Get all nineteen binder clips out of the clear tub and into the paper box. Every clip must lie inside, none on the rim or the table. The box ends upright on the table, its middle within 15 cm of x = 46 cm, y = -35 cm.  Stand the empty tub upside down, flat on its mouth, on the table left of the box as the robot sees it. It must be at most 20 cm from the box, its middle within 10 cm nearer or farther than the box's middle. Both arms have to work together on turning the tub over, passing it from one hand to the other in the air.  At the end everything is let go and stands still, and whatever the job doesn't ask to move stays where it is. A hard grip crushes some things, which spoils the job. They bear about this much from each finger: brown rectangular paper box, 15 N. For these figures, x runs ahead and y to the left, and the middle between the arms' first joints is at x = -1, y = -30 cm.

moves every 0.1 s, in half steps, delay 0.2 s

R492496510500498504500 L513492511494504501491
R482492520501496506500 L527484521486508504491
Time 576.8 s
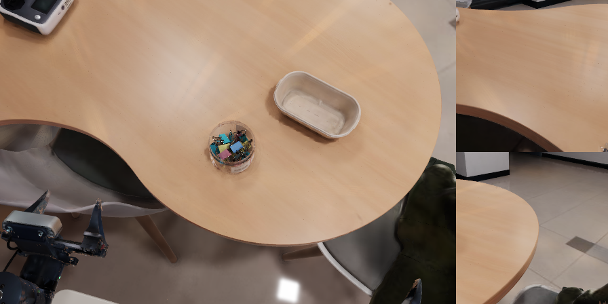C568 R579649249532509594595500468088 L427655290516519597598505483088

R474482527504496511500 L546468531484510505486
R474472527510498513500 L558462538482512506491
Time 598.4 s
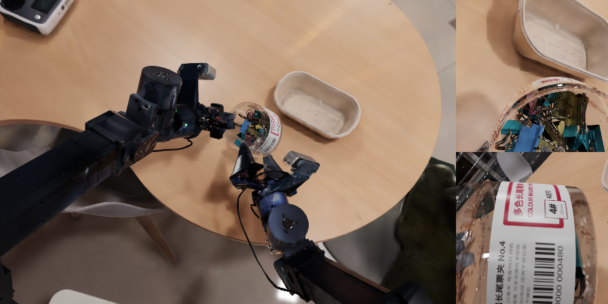C568 R508665316477513597565576505068 L496659331569561539572446458026

R487466501510494506490 L454486478508504505500
R487466501510494506490 L442484474516508504500
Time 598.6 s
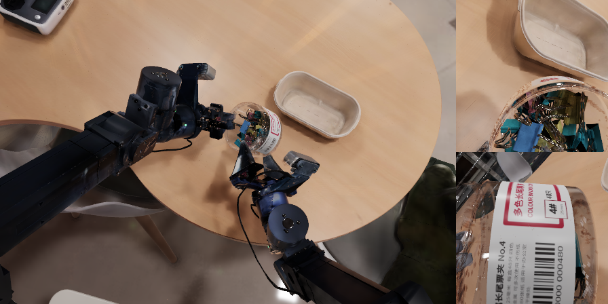C568 R508665316477513597565576505068 L495658330569561539572446458026

R487466501510494506490 L435488473525512503500
R487468501510494506490 L436488475532518502500
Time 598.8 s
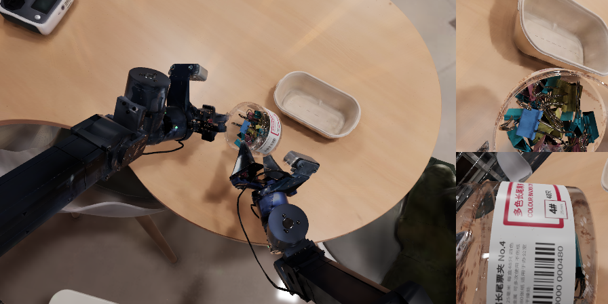C568 R508665316477513597565576505068 L491656328569560540572447455026

R508464502508502502490 L441490479534520503500
R530464508505512497490 L447492481537520504500
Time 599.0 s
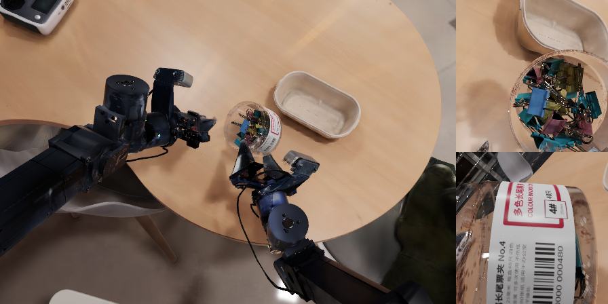C568 R508664316477512597565576506068 L485654325571556542570451448026

R558468512502524492490 L453498484534518503500
R575476516497532488490 L457500486534518503500
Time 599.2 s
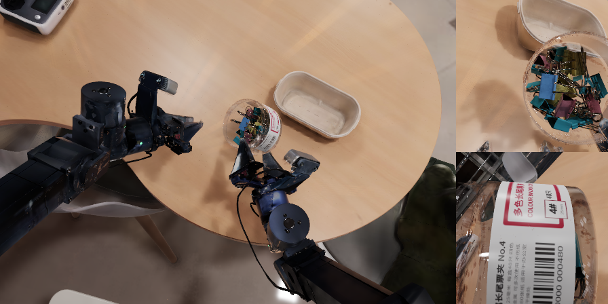C568 R508661317478510597565576507068 L480652323574552544566457439026

R560482511498526489490 L471504490524514502500
R558484512498524489490 L473504490523514503500
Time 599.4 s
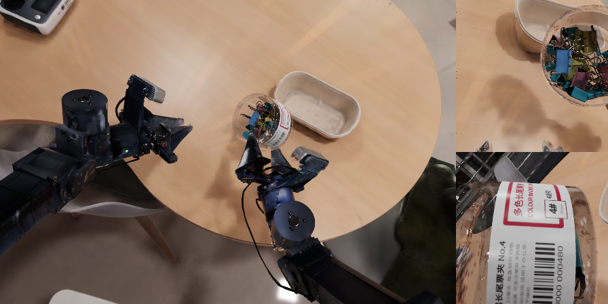C568 R514659318486511598567574502068 L475651322576547545563464431026

R564484513497524488490 L470506488524514502500
R562482514498524489490 L471506490523512503500
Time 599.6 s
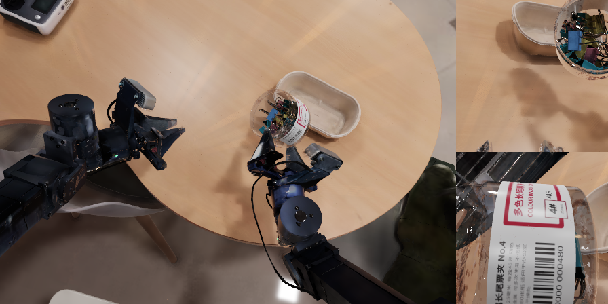C568 R520658319495513599570571494068 L473650321578543545559470425026

R569484515499528487490 L472506489524512502500
R569488515498528485490 L470506488526514501500
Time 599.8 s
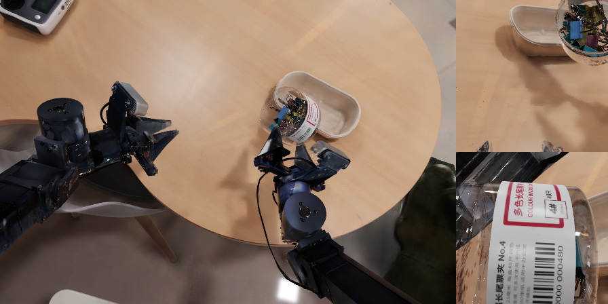C568 R526657320503514599572568488068 L470650320580540545556476421026

R561488512497524488490 L473508490522512501500
R564490513495524484490 L473506490523514503500
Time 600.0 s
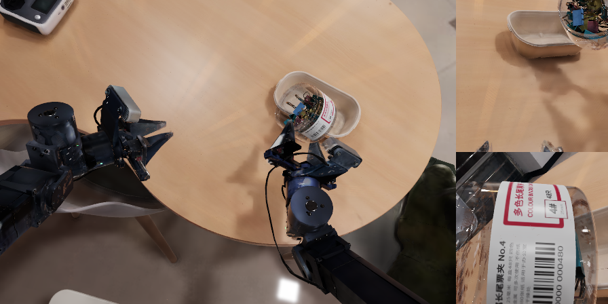C568 R532656321512514598574565482068 L467650319582536545553482417026

R569494515495526480490 L470506488527516502500
R557494513497522483490 L475510489522512501500
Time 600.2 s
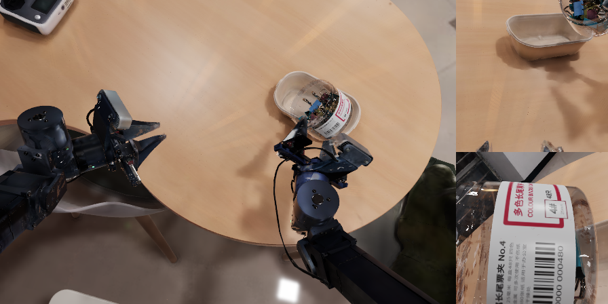C568 R538656323521515597575561475068 L465650319584532544550488414026

R559502514494522478490 L489510493511506503500
R561508517489522474490 L497510495
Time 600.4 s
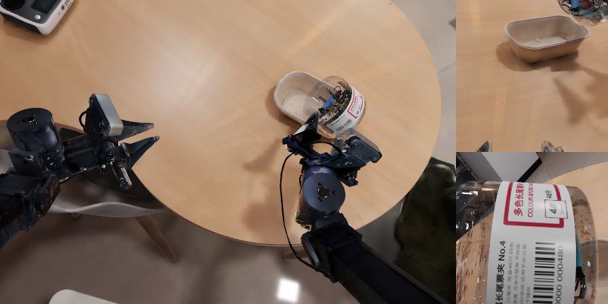C568 R544655324529515595576557468068 L462649318586529543546495411026

R558508519487520466490 L496514498
R549510515485518463490 L496514498
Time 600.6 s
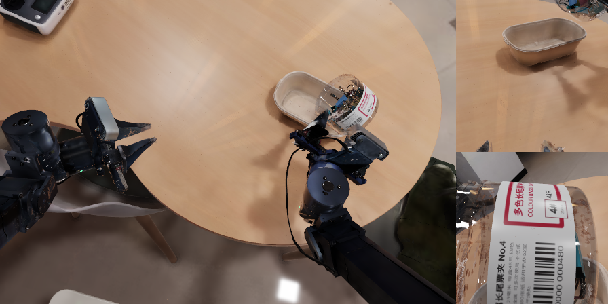C568 R549655325536514592577551462068 L461649318586527543544499410026

R520512514481508460490 L496514498
R501510513479502461490 L498514497
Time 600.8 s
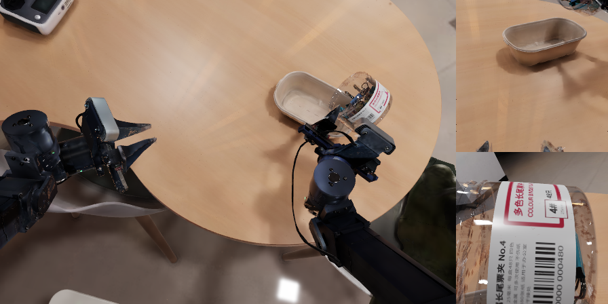C568 R555656327544514589580540455068 L461649318586527543544500410026

R489508513479496461490 L498514497
R484512512479494461490 L496514498
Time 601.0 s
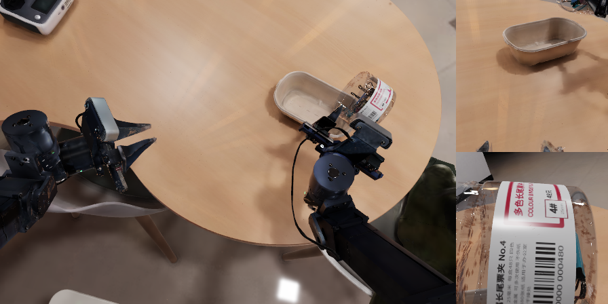C568 R557657328547514587583527451068 L461649318586527543544500410026

R481510511479494461490 L498514497
R484506512480496463490 L498514497
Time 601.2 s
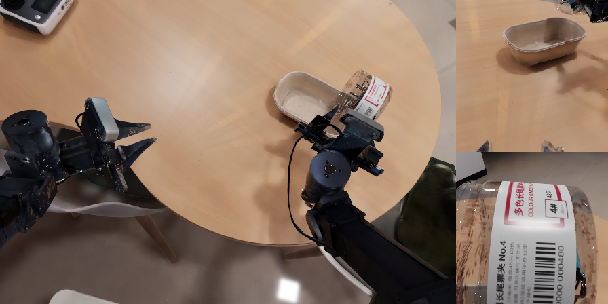C568 R556658330547514587586514451068 L461649318586527543544500410026

R486500511481496465490 L498514497
R487500510481496467490 L498514497
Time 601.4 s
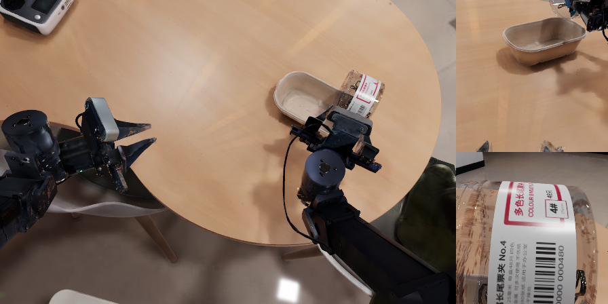C568 R554659331547514587588501452068 L461649318586527543544500410026

R488500507481496467490 L498514497
R488502507481496467490 L497512499
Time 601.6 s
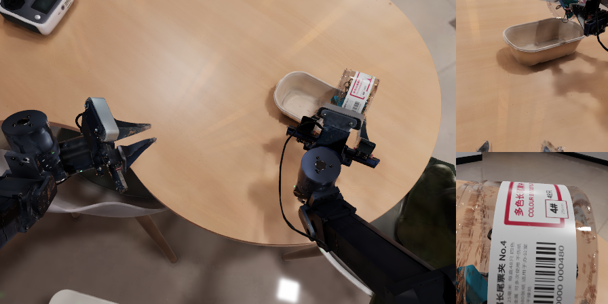C568 R553659332547514587588488454068 L461649317586527543544500410026

R488502507480494466490 L498508501
R490502506480496466490 L498506501
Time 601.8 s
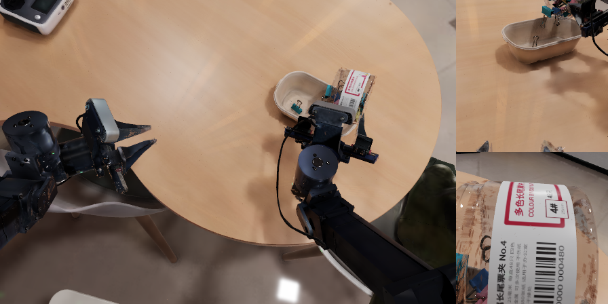C568 R552659332548515587587477456068 L461649317586528542544499410026

R490500506481496467490 L498506501
R490500506481494467490 L498506501
